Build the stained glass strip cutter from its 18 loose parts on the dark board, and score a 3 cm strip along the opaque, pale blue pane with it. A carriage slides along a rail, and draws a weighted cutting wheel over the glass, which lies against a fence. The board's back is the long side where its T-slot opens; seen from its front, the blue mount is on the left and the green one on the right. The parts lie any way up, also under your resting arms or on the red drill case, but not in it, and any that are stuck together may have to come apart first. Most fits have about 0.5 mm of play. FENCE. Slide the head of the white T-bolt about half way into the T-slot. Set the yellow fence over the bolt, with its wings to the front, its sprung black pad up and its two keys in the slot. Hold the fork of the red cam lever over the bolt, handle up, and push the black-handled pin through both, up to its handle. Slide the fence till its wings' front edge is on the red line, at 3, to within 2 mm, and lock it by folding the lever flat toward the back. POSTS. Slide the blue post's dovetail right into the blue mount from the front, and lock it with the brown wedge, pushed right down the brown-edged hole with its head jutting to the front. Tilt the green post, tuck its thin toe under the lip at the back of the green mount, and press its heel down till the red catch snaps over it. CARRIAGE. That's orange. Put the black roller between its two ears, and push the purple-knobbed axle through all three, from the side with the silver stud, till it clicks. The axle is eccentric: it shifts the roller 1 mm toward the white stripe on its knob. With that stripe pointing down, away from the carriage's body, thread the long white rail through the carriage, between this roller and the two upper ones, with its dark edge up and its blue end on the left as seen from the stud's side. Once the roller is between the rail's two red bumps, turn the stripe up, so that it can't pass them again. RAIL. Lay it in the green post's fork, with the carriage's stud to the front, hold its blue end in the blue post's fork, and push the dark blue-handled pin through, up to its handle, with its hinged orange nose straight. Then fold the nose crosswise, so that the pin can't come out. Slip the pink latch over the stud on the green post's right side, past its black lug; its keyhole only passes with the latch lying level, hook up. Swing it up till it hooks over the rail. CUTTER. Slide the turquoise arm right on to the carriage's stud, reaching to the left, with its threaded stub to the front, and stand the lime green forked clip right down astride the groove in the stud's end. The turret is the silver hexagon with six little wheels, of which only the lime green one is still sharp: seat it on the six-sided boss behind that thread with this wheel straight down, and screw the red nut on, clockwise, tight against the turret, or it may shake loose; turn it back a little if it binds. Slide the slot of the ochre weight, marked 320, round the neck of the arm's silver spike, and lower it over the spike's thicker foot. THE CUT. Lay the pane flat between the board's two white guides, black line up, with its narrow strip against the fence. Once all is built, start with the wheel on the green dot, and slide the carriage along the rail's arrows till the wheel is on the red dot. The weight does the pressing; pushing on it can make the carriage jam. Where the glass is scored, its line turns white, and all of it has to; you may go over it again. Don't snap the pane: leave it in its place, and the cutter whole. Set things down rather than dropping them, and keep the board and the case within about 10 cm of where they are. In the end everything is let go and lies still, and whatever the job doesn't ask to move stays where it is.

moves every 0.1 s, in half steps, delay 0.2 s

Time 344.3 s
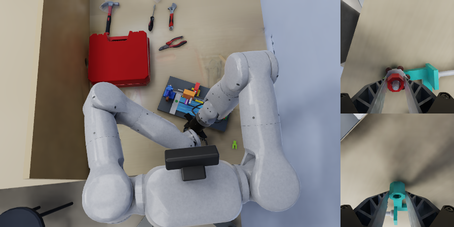C573 R517762304457584468558499418020e552630322 L513759285500600500452500588022e447661310

L500500500500500500494
L500500500500500500494
L500500500500500500504
hold
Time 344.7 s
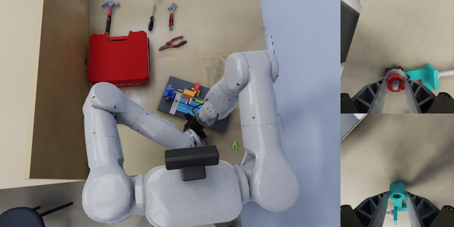C573 R517762304457584468558499418020e552630322 L513759285500600500452500588022e447661310

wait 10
L500502500500538500500
L500502500500576500500
L498502500500586500500
L498500502502586500500e550430519
L500500502502586500500e578402521
L498500502502592502500
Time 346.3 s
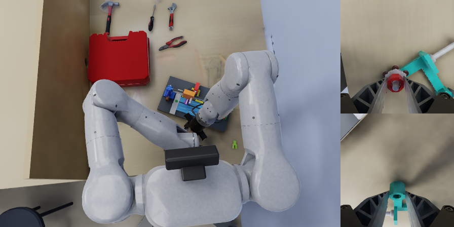C573 R517762304457584468558499418020e552630322 L513760285501600500502500600022e450656312

L498500502502590500500
L500500502502590500500e601410488
L500500502502590500500e596426481
L500500502502590502500
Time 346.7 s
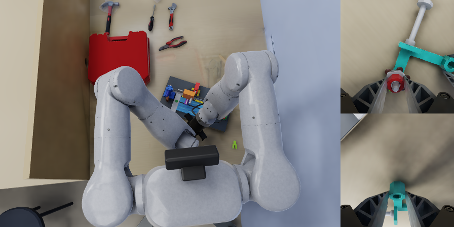C573 R517762304457584468558499418020e552630322 L512760285501600500562500578022e466638314

L498500502502552502500
L497500504502514500500e507496497
Le490504503
hold
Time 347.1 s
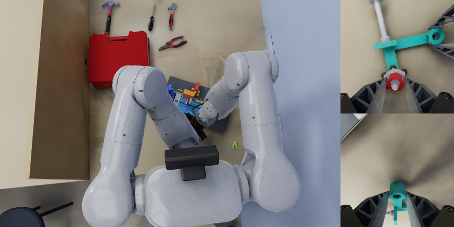C573 R517762304457584468558499418020e552630322 L512760285501600500591500541023e480627310

hold
hold
R500502502502498500517 L502500502500500500514
R500502502502498500517 L502500502500500500513
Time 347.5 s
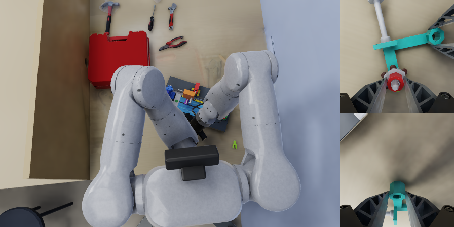C573 R517762304457584468558499418020e552630322 L512760285501600500591499541023e479628310

R500500502502500500514 L502500502500500500509
hold
hold
hold
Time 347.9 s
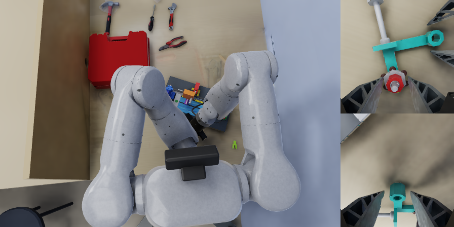C573 R517763305457585469558499418035e552629322 L512760286501600500591499541034e479627310

hold
R513474510 L500480498
R526450518 L500460498
R532462517497516493500 L502450500
R532486504493530489500 L502448502e462470497
R533498493492534487500 L501470506498484502500e457498506
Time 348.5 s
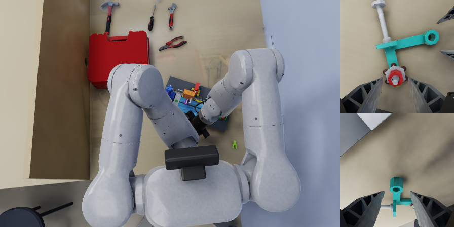C573 R521757306457585469557498418035e554625321 L512755285500600500591500541034e477624310

R536500491492534487500 L503492507495468503500
R534500491492534487500 L503502507493462505500
R533500493490536486500 L505502507493462503500
R534500491490534486500 L505502509493462503500
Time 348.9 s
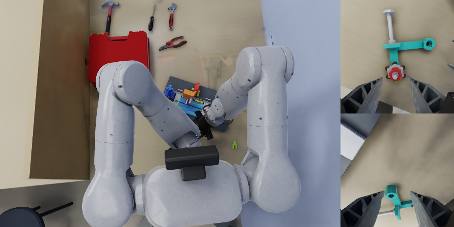C573 R527756306458587475535490407035e558622320 L512750286498600498584503554034e470623311

R533500493492534485500 L503504507493464503500
R532498490492534485500 L505504509493464505500
R532498490492534487500 L505502509493462505500
R531500492492536487500 L505502509495462505500
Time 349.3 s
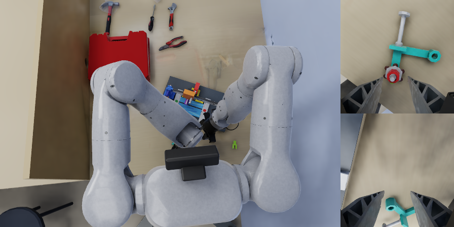C573 R534757304462590479509481402035e562620320 L512751288496600492567509574034e465628312

R531500492490536486500 L503504508495462505500
R531500492492534487500 L505504507495462505500e502504500
R531498492492534487500 L505504509495462505500e510492499
R532498490492536487500 L498504514497466508500
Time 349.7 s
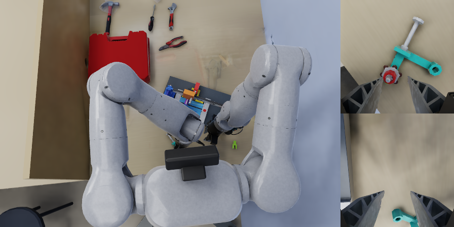C573 R541757303467593483482476405035e566619319 L513751290494599487543514589034e461633313

R531500492492536487500 L498504514497464508500
R533500493492534487500 L503502508495462507500e508496499
R531500492492534487500 L503502508495464505500e521484497
R531500492492536487500e535498493 L498504516501466508500
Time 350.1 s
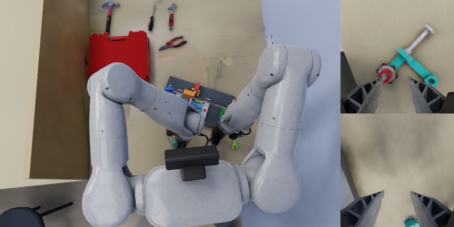C573 R547757301473595485456473414035e571618318 L513752291494598481516519597034e461633313

R531500492492534487500e535498493 L496504514499464510500
R529500492492536487500 L501504508495464509500e523488497
R531500492492536487500 L503504510497464508500e531478496
R531500492492534487500 L496504518499466510500
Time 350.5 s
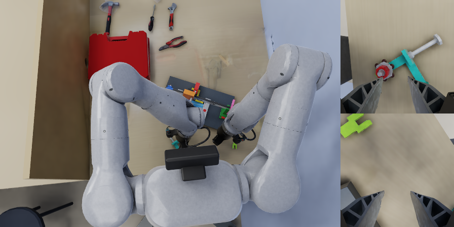C573 R554757299479597485433475430035e576617317 L513752293494597477489522597034e463632313

R531500492492534487500 L496504514497464510500
R531500492492534487500 L498504514497464510500e519492497
R532500490492536487500 L499504510495464509500e523490495
R531500492492536487500 L498504514496466512500
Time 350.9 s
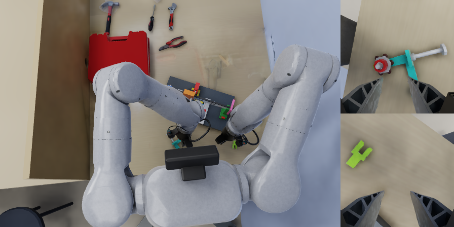C573 R561757298485597484416479450035e580617316 L514753295495596472462524589034e466630313

R531500492492534487500 L498506514496466512500
R533500497494534487500 L498504512495464509500
R533502495492534487500 L498504512495464509500
R533502495492534487500 L498506512494464511500
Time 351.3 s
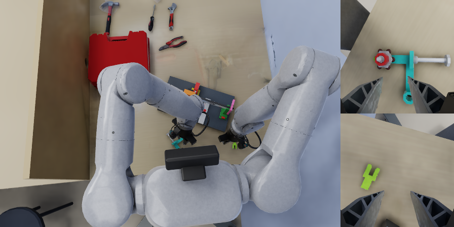C573 R567757296490598481404486475035e583617315 L514753297496594467438524575034e470629312

R533502495492534485500 L498506512494466511500
R533500495492536485500 L498506512492466511500
R531500494494534487500 L499506510493464509500
R518502499497520493500 L497506510493464509500
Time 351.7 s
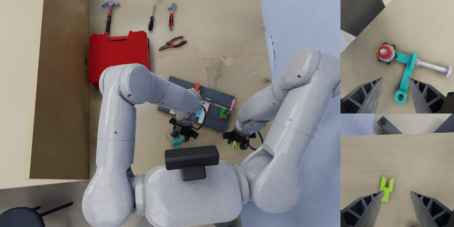C573 R574757294496597476400495500035e586617314 L515754299499592462419522555034e471629312

R506502501498506498500 L497504510492466511500
L498504512492466511500
Re511502495 L499506510491466509500e485518506
Re511502495 L496506512491464509500e479522507
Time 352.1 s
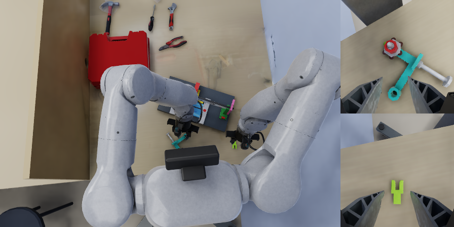C573 R577757293497597474401500512035e588618313 L515754301504590456406519530034e471631312

R496500501 L503504510489464509500
L501504510489464509500
L499506510491464507500
L497506510489466507500
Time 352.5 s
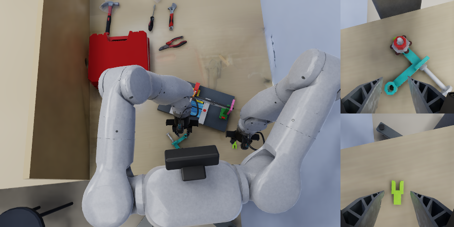C573 R577757293497597474401501512035e589618313 L515754303511587451401514503034e469634313

L497506510487466506500
L498506512487464506500
L499506510487464504500e469522504
L499506510487466504500e465522503
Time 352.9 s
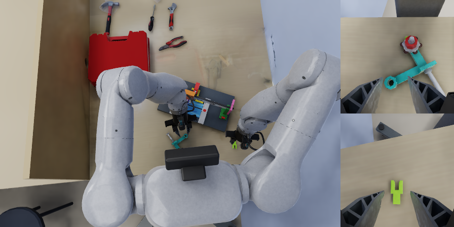C573 R577757293497597474401500512035e589618312 L516755305520583448403509477034e466636314

L503504508486464502500
L503502510486464502500
L501504510486464502500
L497504506492480503500
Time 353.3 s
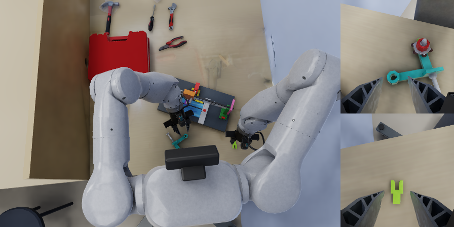C573 R577757293497597474401500512035e589618312 L516756307532579447412503452034e461640314

L496502499498494502500
hold
hold
hold
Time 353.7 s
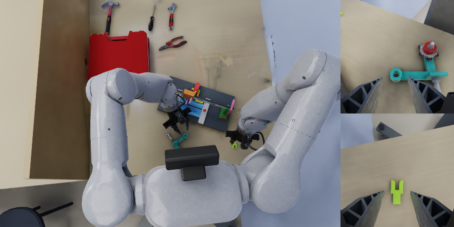C573 R577757293497597474401500512035e589618312 L516756308537577448419500442034e458642314

hold
L503508494
L505516491
L506518487
L503510490
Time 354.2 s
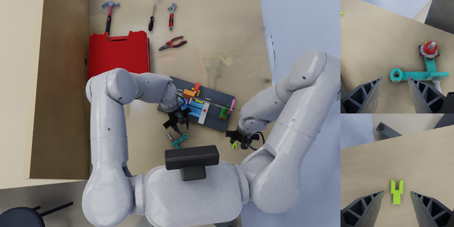C573 R577757293497597474401500512035e589618312 L517757308537577448419500441034e458642314

L503508492
L505510493
L505512491
L505512491
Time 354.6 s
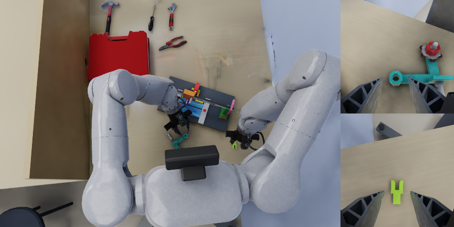C573 R577757293497597474401500512035e589618312 L517759306537577448419500441034e459644314

L505512491
L503508494498502500465
L500504498500502500465
L500500500500500500479
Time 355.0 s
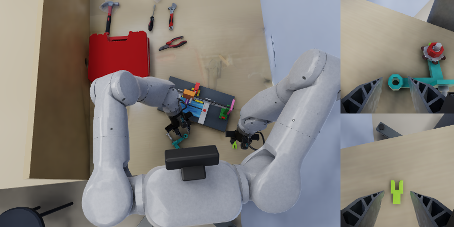C573 R577757293497597474401500512035e589618312 L518761305537577448419500442028e460645314

L500500498500500500480
L500500498500500500480
L500500500500500500480
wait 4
R500510498 L500470500
R501518496 L500440500
R501522494 L504434503
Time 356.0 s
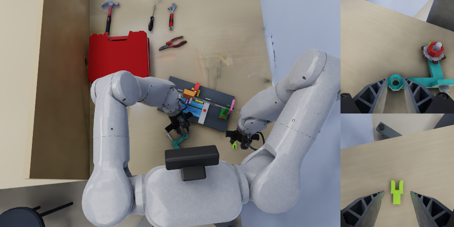C573 R577757293497597474401500512035e589618313 L518760305537577447418499442020e460644314

R501524494 L507460507507514505490
R501530492 L511480510513528510490
R501520494500502500464 L520486513514534512490
R501508496500502502464 L518488515516532512490
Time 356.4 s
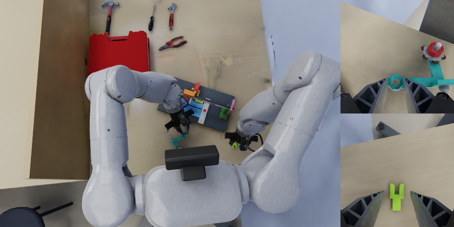C573 R577762292497597474401500512036e589622314 L518751305531579447415498447020e461636314

R500502502502500502479 L518488515516534512490
R500502502502500500482 L516486512516534512490
R500502502500502500482 L520486513517534510490e535496495
R500502502500502500482 L516488512516534512490e527502496
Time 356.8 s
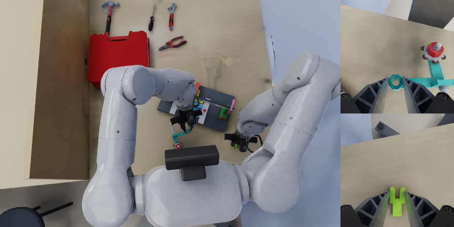C573 R577763291497597474401500512019e590624315 L520749308510587451405494469020e472632313

L523488511515532510490
L521488509515532510490
L516488512519532509490
L516488512521534509490e517502496
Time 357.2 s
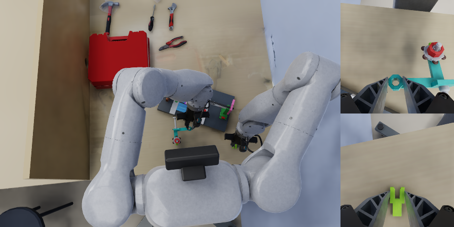C573 R577763291497597474401500512019e590624315 L522747311491592462401487491020e479631311

L514488512521532507490e504506501
L522490503518530503490
L513490508522530505490
L513488510524530503490e502496498
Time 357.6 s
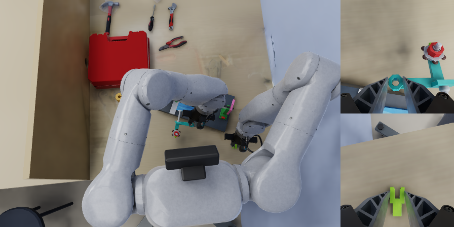C573 R577763291497597474401500512019e590624315 L525745315478596480403480512020e484630310

L508488513526528500490e487500504
L512492504523526495490
L507492507525526495490
L505492511527524494490e483494504
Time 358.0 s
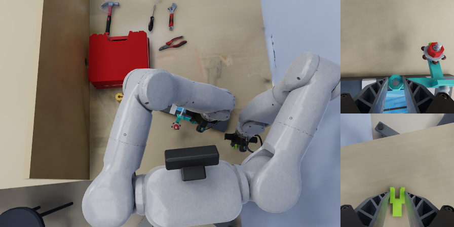C573 R577763291497597474401500512019e590624315 L526743318475597503407475527020e485628309

L500492512530522490490e470502510
L501496506526520486490
L497496508526518486490
L490494515531514484490
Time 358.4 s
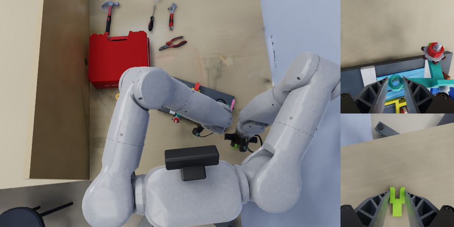C573 R577763291497597474401500512019e590624315 L527742322483594528411473537020e483626309

L486496514531510482490e468512512
L482498514527506480490e461522517
L479506507522500475490
L478504511524500473490
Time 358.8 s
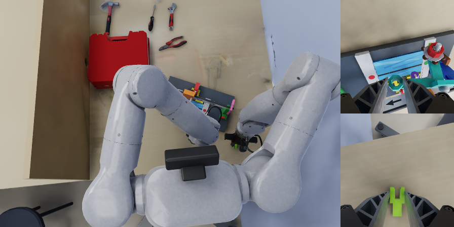C573 R577763291497597474401500512019e590624315 L526740326499586551411476539020e480625310

L478504511524500473490
L479504509521498477490e478534511
L483506504512498486490e474534512
L488510502503498490490
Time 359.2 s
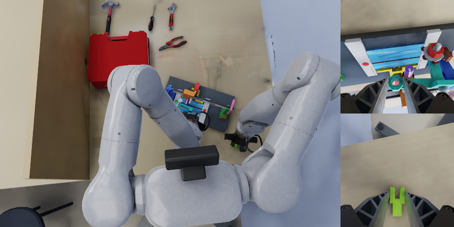C573 R577763291497597474401500512019e590624315 L523740330515573566407487535020e476629311

L497504510505498491490
L497502510507498493490
L499502510507500493490e473530508
L498504512507500491490e462536509
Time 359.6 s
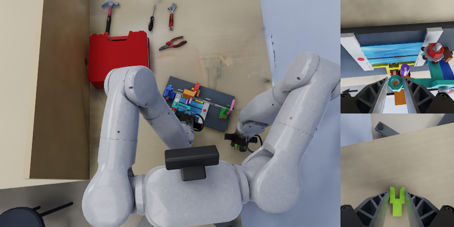C573 R577763291497597474401500512019e590624315 L521740332519568571406492533020e472633313

L493506509503496490490
L495504503
Le490510501
hold
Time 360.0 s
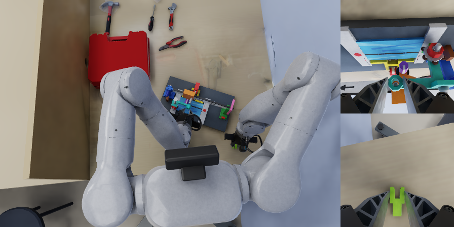C573 R577763291497597474401500512019e590624315 L520741334523564574406496533020e469638314

hold
L504498501
L504498501
hold
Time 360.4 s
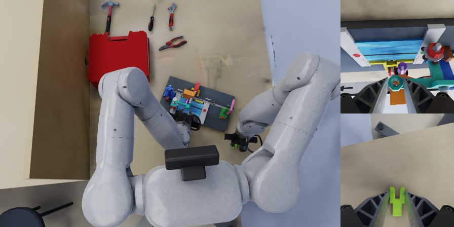C573 R577763291497597474401500512019e590624315 L520741334523564574406496533020e467639314

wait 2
R500472502 L502500502
R500446502 L503500505
R501440504 L503500505
R503460507 Le475516503
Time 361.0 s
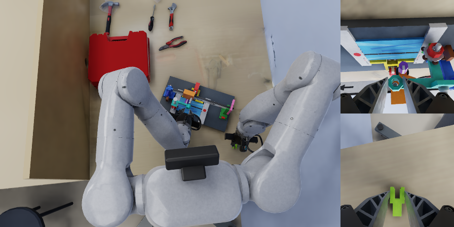C573 R577760291496597474401500513019e590621314 L521741335523564574406496533020e467639314

R503484505 L501502504e469520502
R504496501 L499502506496498499490
R504498499 L501500506
R504498499 L501498506
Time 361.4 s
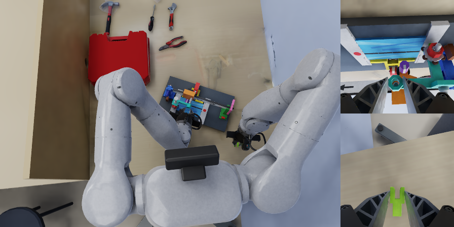C573 R577753292496597475401499513019e590614310 L521741335523564573406496533020e464641314

R504500499 L501498506
R504500499 L499498506e486510500
L501498506e484512500
L499500506
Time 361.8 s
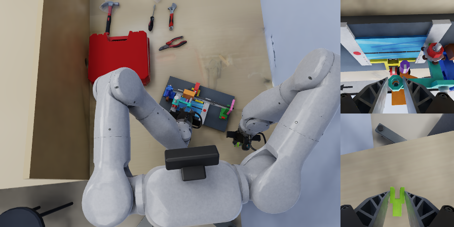C573 R577753292496597475401499513019e590614310 L522741336523564573406496533020e462641314

L501500506
L501500506
L503500507
L503500507
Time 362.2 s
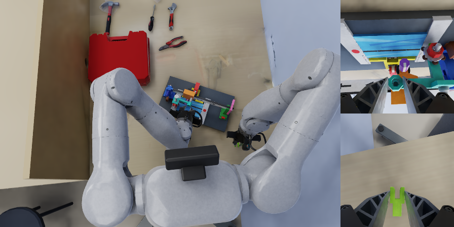C573 R577753292496597475401500513019e590614310 L522741337523564573406496533020e460643314

L503500507
L501502508
L501500508
L503500508
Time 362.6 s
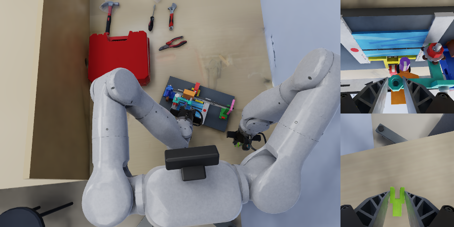C573 R577753292496597475401500513019e590614310 L523741339523564573406496533020e460643314

L505500509
L505500511
L503500510
L502500512
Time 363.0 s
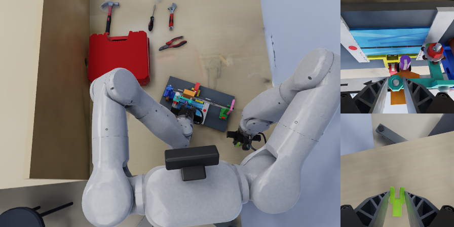C573 R577753292496597475401500513019e590614310 L523741340523564573406496533020e460643314

L502500512
L504500513
L503500507
hold
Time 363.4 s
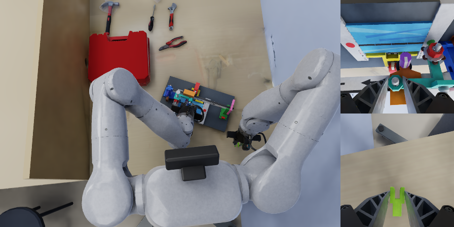C573 R577753292497597475401500513019e590614310 L524741343523564573406496533020e459643314

Le494508499
Le494508499
hold
hold
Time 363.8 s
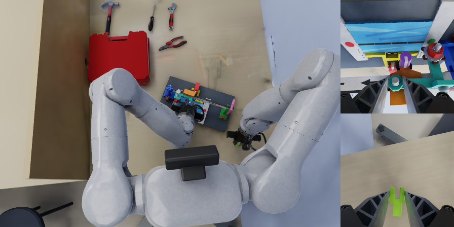C573 R577753292497597475401500513019e590614310 L524741343523565573406496533020e459643314

hold
R484488516507486505490 L500500502502500500514
R469478532517474510490 L500500502502500500510
R458470541520470515490 L495488489500500500508
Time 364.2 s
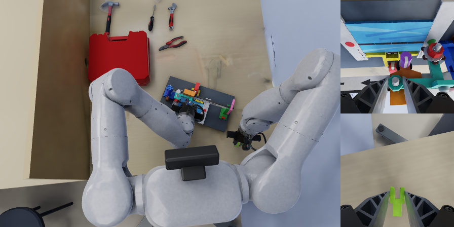C573 R577753292497597475401499511019e589613310 L524741343523564573406496533020e459643314

R456470540518470515490 L490480472
R456470542520470513490 L490472468
R456470540520468513490 L490470468
R456468538518468515490 L474462484489496490500
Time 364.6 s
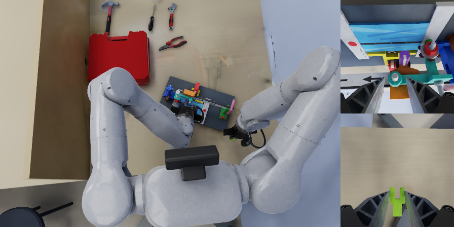C573 R570748300492599487401491489019e587608307 L523738340523564573406496533029e457641314

R456468540518470515490 L458454500476490483500
R456470542520470515490 L445446515473486480500
R456470540520470515490 L447442515475486478500
R458470539518470513490 L447444517475484478500
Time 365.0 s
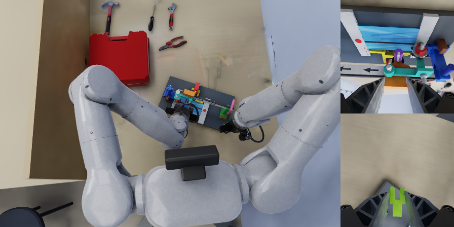C573 R562742308485599497407485466019e586602304 L517731337525571566405507529029e445635311

R458468539518470513490 L449446515475484478500
R456468538520468515490 L451446515475484478500
R456470538520468515490 L453448516475484480500
R458470539518470515490 L459452516475484480500
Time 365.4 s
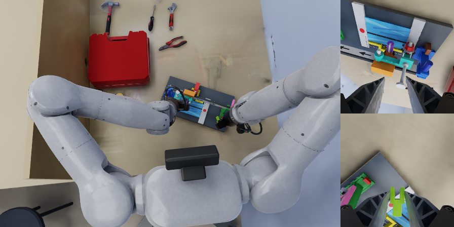C573 R555737316475597506419483444019e585598301 L507722338531579552405526516029e422629299

R458468542520470513490 L463454517474484482500
R458468542520470513490 L470460514474482484500
R458468541518470515490e511498491 L476462515474482484500
R460470541518470515490e513500494 L480470513472482486500
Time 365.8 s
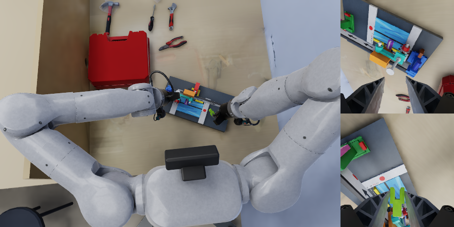C573 R546731323464592512435485425019e585596299 L500714340537585538409540498029e410627288

R458468541520470515490 L482472514471482488500
R456468540520470515490 L488476510473482490500
R458468541518470515490 L492480511473482490500
R458470539518470513490 L501486506471482492500
